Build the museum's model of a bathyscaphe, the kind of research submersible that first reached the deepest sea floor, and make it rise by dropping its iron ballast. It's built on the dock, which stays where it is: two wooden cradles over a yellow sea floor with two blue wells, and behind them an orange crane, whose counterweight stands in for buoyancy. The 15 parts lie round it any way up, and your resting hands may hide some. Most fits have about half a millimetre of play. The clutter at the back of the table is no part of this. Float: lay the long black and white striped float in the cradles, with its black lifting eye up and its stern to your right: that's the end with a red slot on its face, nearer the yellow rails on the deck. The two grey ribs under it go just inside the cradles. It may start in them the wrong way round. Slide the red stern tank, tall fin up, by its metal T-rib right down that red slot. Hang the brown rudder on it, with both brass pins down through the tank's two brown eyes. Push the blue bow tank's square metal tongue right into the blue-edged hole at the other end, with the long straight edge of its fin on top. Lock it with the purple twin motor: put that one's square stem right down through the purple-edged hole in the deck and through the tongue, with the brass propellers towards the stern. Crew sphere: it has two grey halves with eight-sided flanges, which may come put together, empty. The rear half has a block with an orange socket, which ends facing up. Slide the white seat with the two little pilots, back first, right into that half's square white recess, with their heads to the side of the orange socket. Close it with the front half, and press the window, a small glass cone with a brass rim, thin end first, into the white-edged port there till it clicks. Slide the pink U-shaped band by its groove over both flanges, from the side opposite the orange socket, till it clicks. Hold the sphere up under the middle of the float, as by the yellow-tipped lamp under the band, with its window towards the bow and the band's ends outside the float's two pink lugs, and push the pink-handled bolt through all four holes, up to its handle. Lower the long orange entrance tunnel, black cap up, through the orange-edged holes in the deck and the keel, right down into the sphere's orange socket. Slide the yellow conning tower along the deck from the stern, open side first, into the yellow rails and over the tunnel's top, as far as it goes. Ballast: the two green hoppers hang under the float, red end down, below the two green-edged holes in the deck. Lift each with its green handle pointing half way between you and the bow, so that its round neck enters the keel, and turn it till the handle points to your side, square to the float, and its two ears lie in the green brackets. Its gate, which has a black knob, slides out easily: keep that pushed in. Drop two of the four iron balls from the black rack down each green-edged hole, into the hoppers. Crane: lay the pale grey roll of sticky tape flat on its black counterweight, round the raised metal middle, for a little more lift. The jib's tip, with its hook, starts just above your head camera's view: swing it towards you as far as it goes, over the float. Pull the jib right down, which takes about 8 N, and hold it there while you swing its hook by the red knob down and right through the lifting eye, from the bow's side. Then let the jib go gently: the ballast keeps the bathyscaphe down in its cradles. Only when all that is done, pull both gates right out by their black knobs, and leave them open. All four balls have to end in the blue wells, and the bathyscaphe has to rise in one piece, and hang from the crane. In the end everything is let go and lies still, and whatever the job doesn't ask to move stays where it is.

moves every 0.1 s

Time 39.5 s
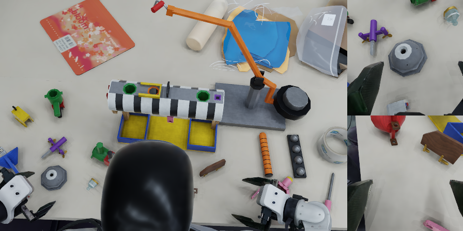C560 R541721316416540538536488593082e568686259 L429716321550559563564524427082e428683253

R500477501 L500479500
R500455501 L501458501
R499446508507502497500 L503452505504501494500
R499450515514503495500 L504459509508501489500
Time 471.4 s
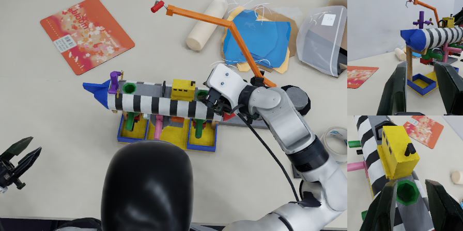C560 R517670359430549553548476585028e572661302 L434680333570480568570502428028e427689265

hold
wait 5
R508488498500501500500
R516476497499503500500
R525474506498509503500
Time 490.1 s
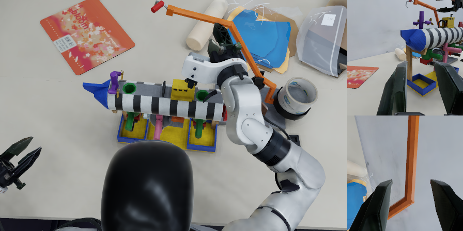C560 R524650383477505597517402509039e563666311 L434680333570480568570502428028e427689265

R497495502503506501500
R498495502503506501500
R500494502503505501500
R503493501503503501500
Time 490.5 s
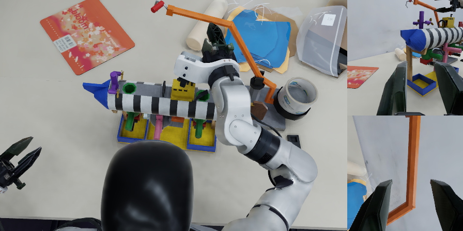C560 R522650383481504598518402508039e560666314 L434680333570480568570502428028e427689265

R504494501502502501500
R504493501
R505493501502502501500
R505493501502502501500
R505494501
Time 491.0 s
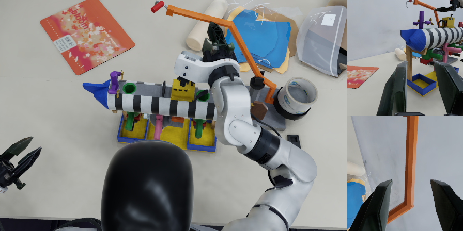C560 R523649383481503598518402506039e560666314 L434680333570480568570502428028e427689265

R503496501
R501498501
hold
hold
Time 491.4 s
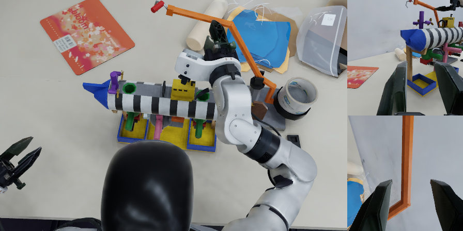C560 R523649384482502598518402505039e560666314 L434680333570480568570502428028e427689265

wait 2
R498500506
R497501513
R496501516
R496503515
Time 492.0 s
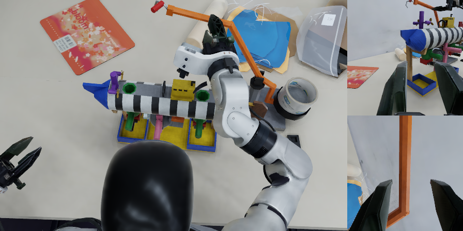C560 R523648388483501599519402505039e558666315 L434680333570480568570502428028e427689265

R496504512
R497504507
R497503506
R496502506
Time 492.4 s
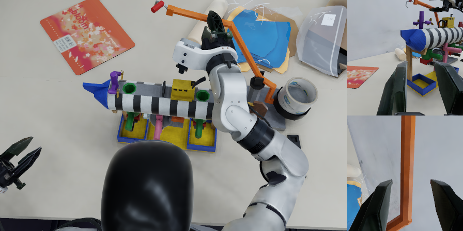C560 R522649391483502599519402505039e556665316 L434680333570480568570502428028e427689265

R495502508
R496502508
R496502507
R497502504
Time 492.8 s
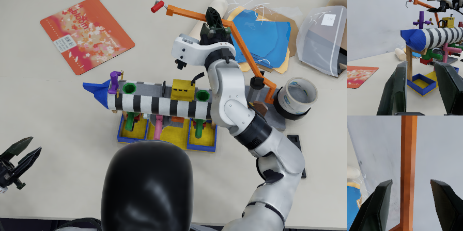C560 R522649393483502599519402505039e555665317 L434680333570480568570502428028e427689265

R497502501
R497501500
R497501499
R497501499
R497501499
R497500499
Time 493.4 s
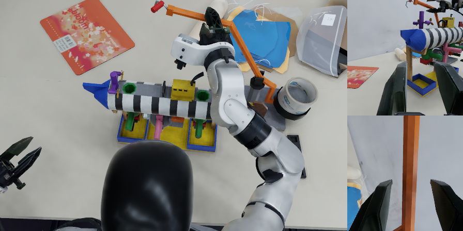C560 R522649394483502599519402505039e554665317 L434680333570480568570502428028e427689265

hold
hold
hold
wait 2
R501500500499499500495
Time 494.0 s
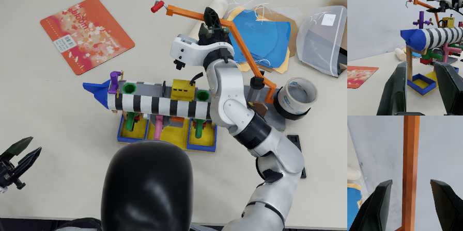C560 R521649393482502598518402506039e554665317 L434680333570480568570502428028e427689265

R500500500499499500495
R500500500500500500493
R501500501500501501493
R501500501500501501493
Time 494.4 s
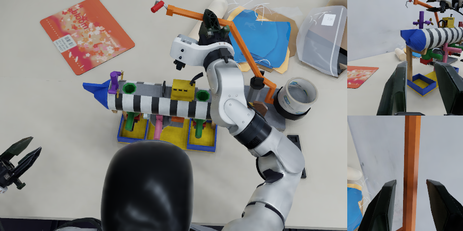C560 R521649393482503598519402506031e555665317 L434680333570480568570502428028e427689265

R501499501500500500493
R501499500500500500493
R500499500500500500493
R501500500500500500493
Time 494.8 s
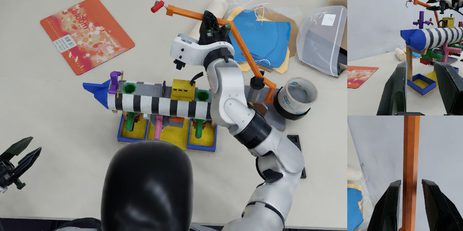C560 R521649393482503598519402506020e554665317 L434680333570480568570502428028e427689265

R501500500500500500493
R501500500500500500493
R500501500500500500493
R501500500501500500494
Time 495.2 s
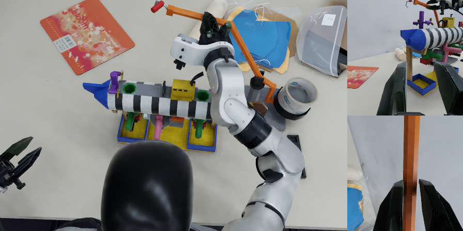C560 R521649393482503598519402507015e554665317 L434680333570480568570502428028e427689265

R501500500500500500495
R500500500500500500495
R500500500500500500506
hold
